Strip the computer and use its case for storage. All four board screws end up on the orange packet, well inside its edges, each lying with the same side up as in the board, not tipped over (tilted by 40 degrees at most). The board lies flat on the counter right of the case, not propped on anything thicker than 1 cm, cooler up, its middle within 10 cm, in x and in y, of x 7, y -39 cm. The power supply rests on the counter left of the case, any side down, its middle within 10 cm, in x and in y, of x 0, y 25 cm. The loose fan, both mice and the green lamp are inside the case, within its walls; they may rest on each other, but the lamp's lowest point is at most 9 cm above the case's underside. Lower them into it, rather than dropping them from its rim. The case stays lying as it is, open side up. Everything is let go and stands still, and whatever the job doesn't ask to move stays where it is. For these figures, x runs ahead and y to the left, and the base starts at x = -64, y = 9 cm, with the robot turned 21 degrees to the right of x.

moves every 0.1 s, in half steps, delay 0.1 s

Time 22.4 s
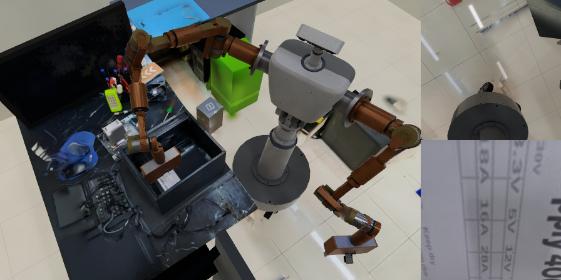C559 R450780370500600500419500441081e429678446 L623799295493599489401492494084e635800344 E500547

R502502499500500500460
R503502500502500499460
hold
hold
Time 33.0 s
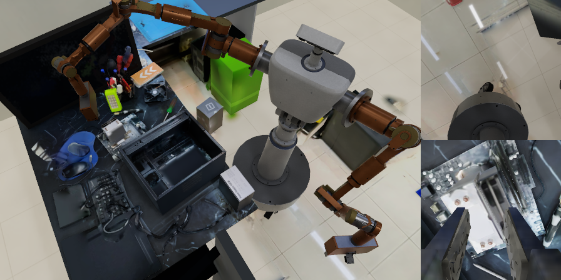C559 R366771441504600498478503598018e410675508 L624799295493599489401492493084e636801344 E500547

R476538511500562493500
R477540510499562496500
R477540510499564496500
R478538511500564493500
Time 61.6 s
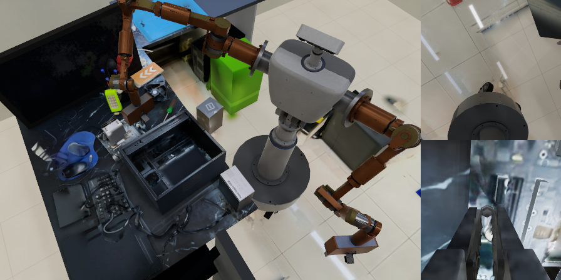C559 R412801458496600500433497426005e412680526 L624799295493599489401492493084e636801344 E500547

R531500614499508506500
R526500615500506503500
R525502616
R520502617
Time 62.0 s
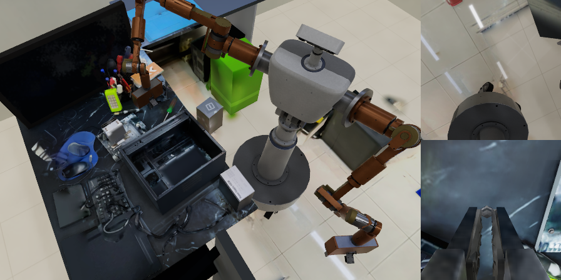C559 R418802483493600501430496429005e422685554 L624799295493599489401492493084e636801344 E500547

R519502618e608568651
R514504619e624566639
R513506618
R508508621
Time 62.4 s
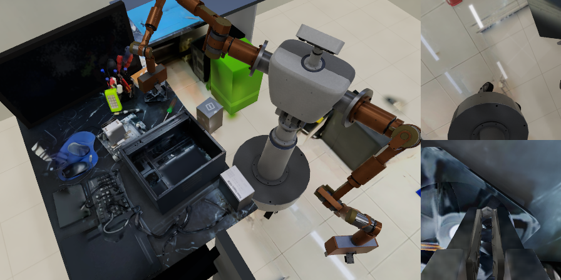C559 R421802508493600500430495429005e444696583 L624799295493599489401492493084e636801344 E500547

R505512624
R494514622
R487514620
R477512602
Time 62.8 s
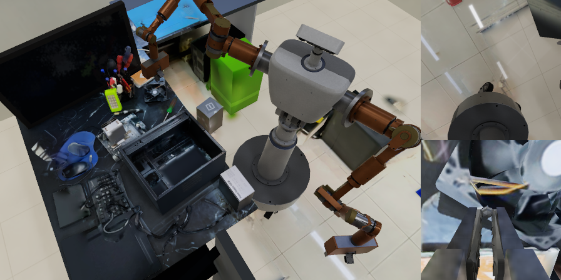C559 R421805534493600501430495428005e468698597 L624799295493599489401492493084e636801344 E500547

R468510587
R457508570
R449506556
R445506547
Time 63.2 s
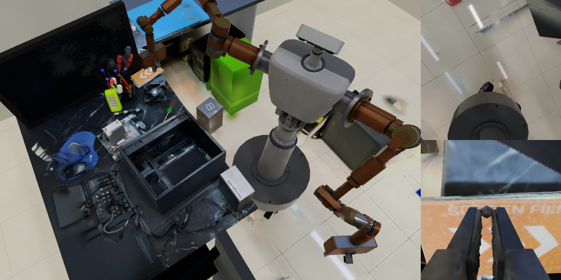C559 R413807553493600501429496430005e477698601 L623799295493599489400492494084e635801344 E500547

R443506543
R454504532
R469502521
R484500509
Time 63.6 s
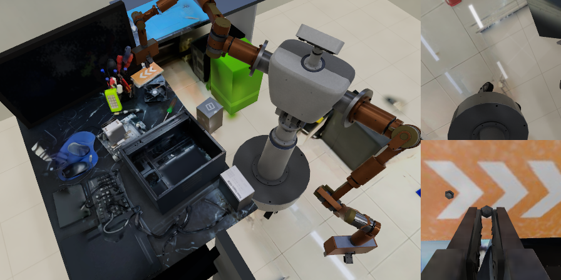C559 R403807561493600501429495430005e474700600 L623799295493599489400492494084e635801344 E500547

R497500502
hold
hold
R503512500
R506522501
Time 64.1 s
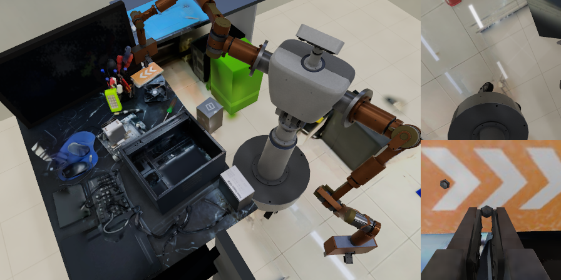C559 R402808562493600501429496430005e473701600 L623799295493599489400492494084e635801344 E500547

R506526498
R506528498
R503524500
R500520500
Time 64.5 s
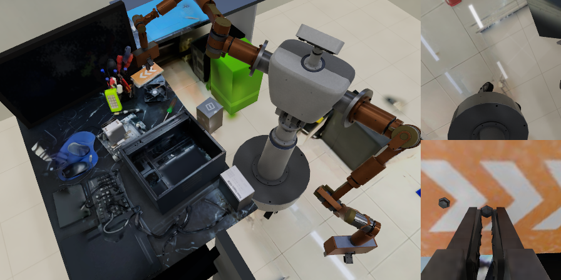C559 R403814562493600501429496430005e473704600 L623799295493599489400492494084e635801344 E500547

R500510500498500501514
R500502500498500501509
hold
hold
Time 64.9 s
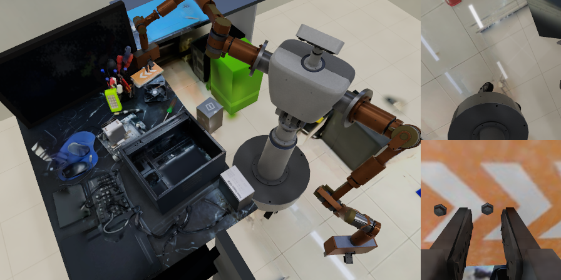C559 R403816562493600500429495430015e473705600 L623799295493599489400492494084e635801344 E500547

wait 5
R500484500
R500470500
R518462484
R539456468
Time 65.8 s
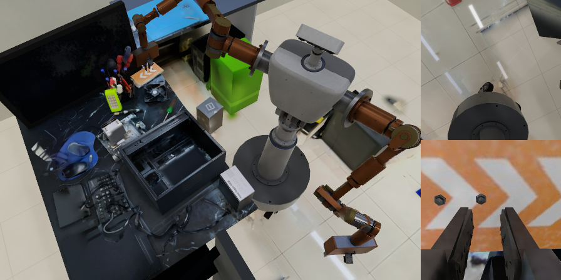C559 R403811561492600500429494430015e474703601 L623799295493599489400492494084e635801344 E500547

R560462447
R576468432
R569466415
R555464403
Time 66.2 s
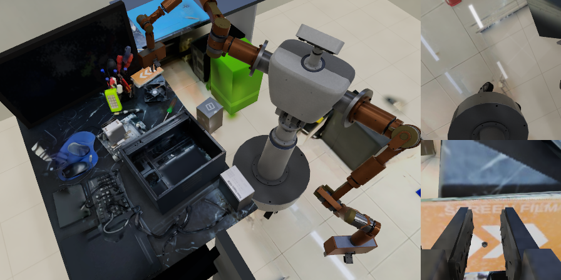C559 R417803548492600500429494430015e476696600 L623799295493599489400492494084e635801344 E500547

R533462395
R515460391
R499470400500512500500
R488482411499524498500
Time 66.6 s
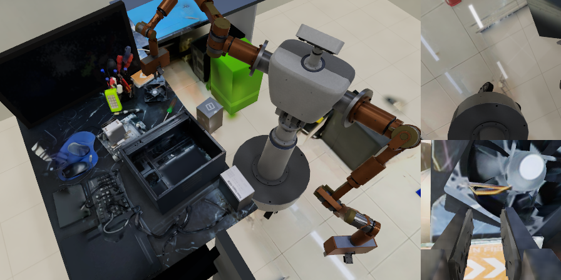C559 R423795526493600500426495432015e465693595 L623799295493599489400492494084e635801344 E500547

R483490428498542497500e419514456
R482494440499556496500e431514459
R479498446499560496500
R476502445498560497500
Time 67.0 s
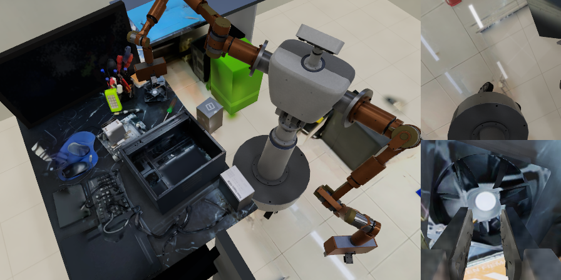C559 R419793511495600501407496463015e448694586 L623799295493599489400492494084e635801344 E500547

R475504447498560497500
R470504447498560497500
R464504449498560497500
R464504449499560496500
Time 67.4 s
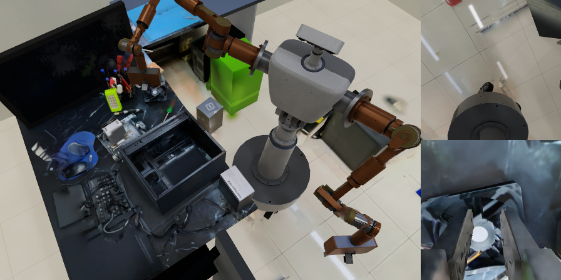C559 R414794500499600501401499511015e435691575 L623799295493599489400492494084e635801344 E500547

R449508439496560501500
R434510430494560505500e451482432
R419510426492560506500
R408510422490558510500
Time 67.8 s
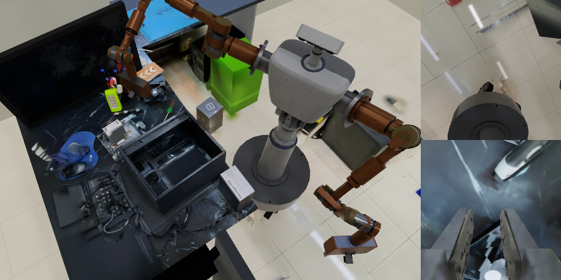C559 R401796486498600498417499556015e425687560 L623799295493599489400492494084e635801344 E500547

R414514430492556509500
R422516441492552506500
R446532458494532505500
R465548474498514504500
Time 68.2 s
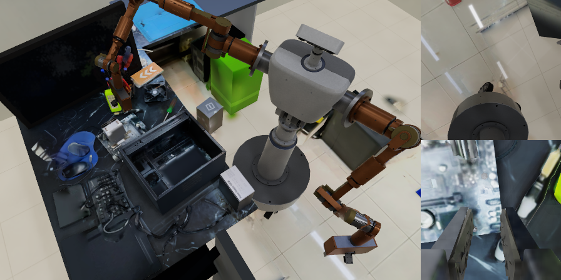C559 R383799471490599492446501584015e416681543 L623799295493599489400492494084e635801344 E500547

R486544491501506502500
R497538500
R500520500
R501506502
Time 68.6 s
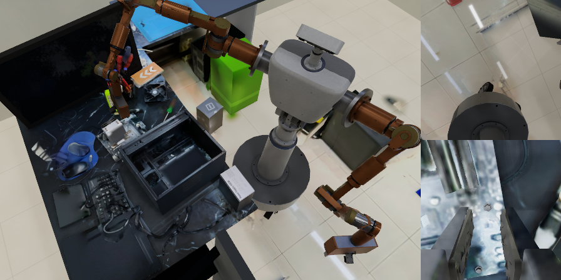C559 R380808468488599493449500586015e413680533 L624799295493599489401492494084e636801344 E500547

hold
hold
R503512500
R504526502
R505528504499502498500
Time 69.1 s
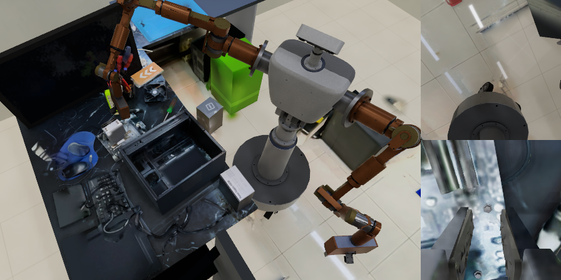C559 R381810468488599493449500586015e412681531 L624799295493599489401492493084e636801344 E500547

R505526504
R502522503
R500518500
R500510500502500499495
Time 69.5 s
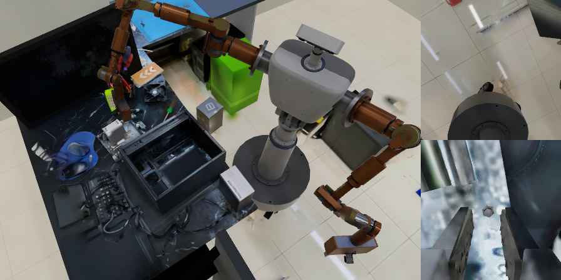C559 R381815469489599492450501587015e411681528 L624799295493599489401492493084e636801344 E500547

R501502502502500499495
R500500500500500500495
R500500500500500500495
R500500500500500500495
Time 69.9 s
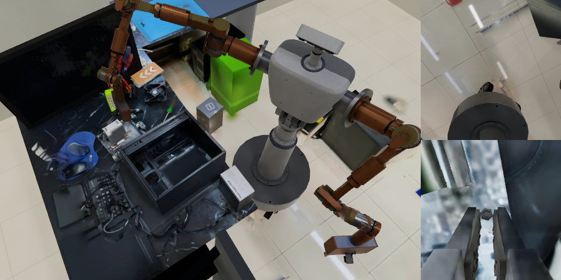C559 R381816469489599493450501587006e411682527 L623799295493599489401492494084e635801344 E500547

R500500500500500500495
hold
hold
R500500500500500500507
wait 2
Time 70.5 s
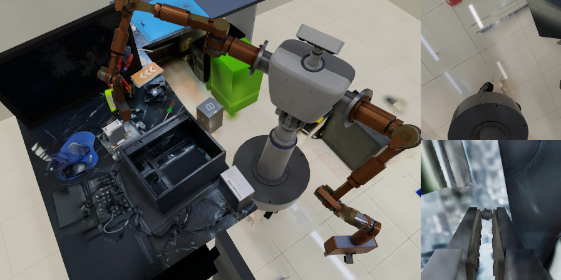C559 R381816469489599493450501587005e411682527 L623799295493599489401492494084e635801344 E500547

hold
R500500500498492501500
R500500500498482501500
R498500501501470502500
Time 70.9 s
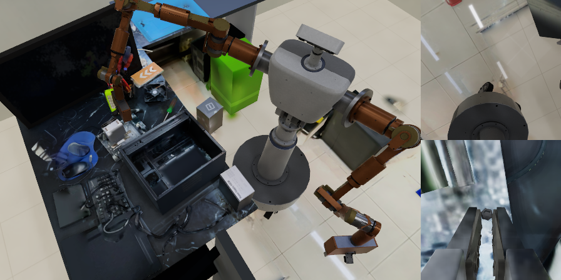C559 R381816469489599492447501585005e411682528 L623799295493599489401492494084e635801344 E500547

R498500504501458502500
R500500503500448500500
R498500501500442500500
R497502502500438500500
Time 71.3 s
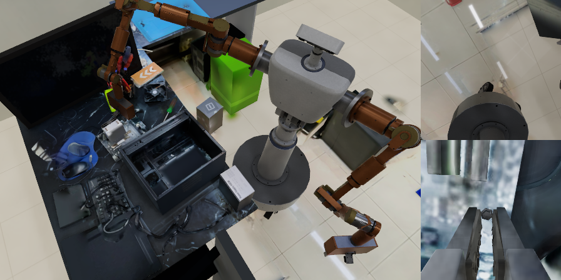C559 R381816469492599489420500560005e411682530 L623799295493599489401492494084e635801344 E500547

R498502504500438500500
R498500501500438500500
R498500501500438500500
R500500503500438500500
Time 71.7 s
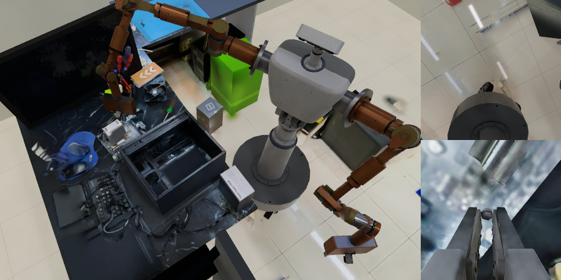C559 R381816469498599486401500515005e411684531 L623799295493599489401492494084e635801344 E500547

R498500501500438500500
R498502501500438500500
R498502501500438500500
R498500501503448500500
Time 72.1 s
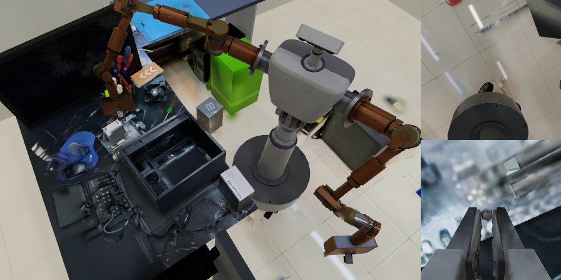C559 R380816470504599486406499466005e411685530 L623799295493599489401492494084e635801344 E500547

R498500501503456500500
R500500500500468500500
R500502500500478500500
R500502500500488500500
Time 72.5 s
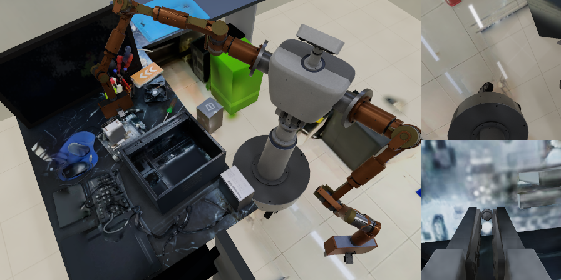C559 R380816469508599488420499440005e410686528 L623799295493599489401492494084e635801344 E500547

hold
hold
hold
R500484503
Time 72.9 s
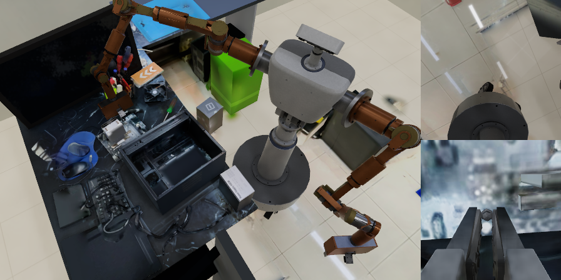C559 R380816469508599489422499438005e410686528 L623799295493599489401492494084e635800344 E500547

R500468503
R505446504
R509430506
R539444526504496505500
